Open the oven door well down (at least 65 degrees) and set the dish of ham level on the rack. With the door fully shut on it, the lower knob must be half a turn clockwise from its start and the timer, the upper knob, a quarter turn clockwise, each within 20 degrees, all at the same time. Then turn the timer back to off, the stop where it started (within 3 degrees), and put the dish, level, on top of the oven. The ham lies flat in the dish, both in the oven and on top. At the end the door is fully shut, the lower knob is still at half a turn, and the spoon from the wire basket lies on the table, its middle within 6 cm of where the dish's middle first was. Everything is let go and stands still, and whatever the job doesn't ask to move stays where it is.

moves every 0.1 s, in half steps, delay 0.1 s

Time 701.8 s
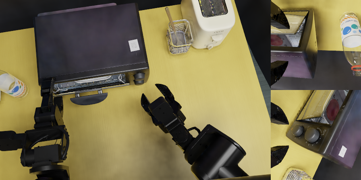C576 R515716305466560572580478556049e595653203 L440697305488555582491417555071e444645169

R502522502499534512500 L495492534
R498530498497538512500e462504498 L496494528
R502528502499538512500e469506510 L496496520
R495524503501534513500 L497498512
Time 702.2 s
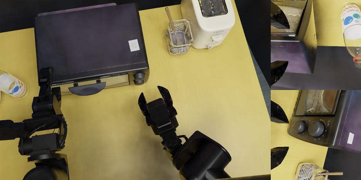C576 R516721306481558579593485534053e587653201 L439695311487555583492416554071e444647174

R494514499498520508500e478504508 L499500506e509506504
R497506497498506502500e508506520 Le510504500
R501508506501516504500 L499500504
R478508506501514504500 L504502489498500500500
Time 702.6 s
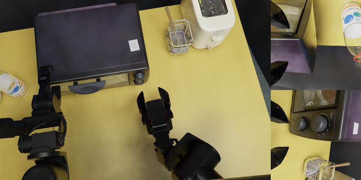C576 R516723306490557581598490519053e584654203 L439695312487555583491416554073e445648175

R475506501e494508527 L504502489e502498492
R472496508e507510542 L509506477494500499500
R465496511 L521514460482500498484
R470494506e496506530 L517512467486500499484e505496487
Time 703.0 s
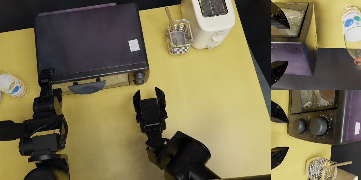C576 R512725307493558581598490515053e581656208 L440696308488559580491419558070e445648173

R472496506e497506532 L526512467486500497488
R478498508 L521514468486498497495
R483496502 L545504479482500496500
R492498498e515504528 L558500486478500497500
